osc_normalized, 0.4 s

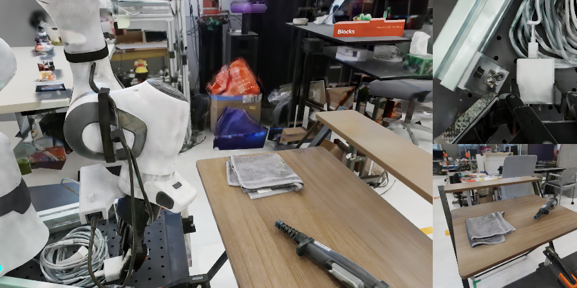R 222 -58 22, -30 -7 -95, -21 98 0, 39. Camera 328 -527 497, 13 89 -44, 99 -14 0

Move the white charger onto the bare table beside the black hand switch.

[0.337, -0.043, 0.363, -0.003, 0.014, -0.342, 1.00]
